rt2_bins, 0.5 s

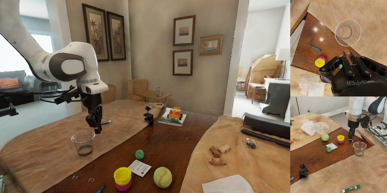R 407 88 143, 5 -4 -100, 64 77 0, 19. Camera 204 -449 435, 63 73 -27, 75 -66 -1

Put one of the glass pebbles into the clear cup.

0 114 151 129 134 132 148 255
